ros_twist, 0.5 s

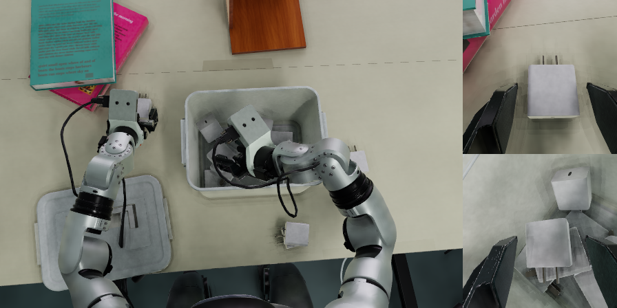R 319 1 101, 40 58 -71, 58 -76 -30, 55. L 438 179 28, 77 -12 -62, -14 -99 2, 58. Camera 78 7 918, 28 -1 -96, -5 -100 0

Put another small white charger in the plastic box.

right_twist: {linear: {x: 0.014, y: -0.106, z: 0.084}, angular: {x: 0.10, y: -0.24, z: -0.10}}
right_gripper: {position: 0.056}
left_twist: {linear: {x: 0.002, y: -0.002, z: -0.024}, angular: {x: 0.00, y: 0.00, z: 0.00}}
left_gripper: {position: 0.027}
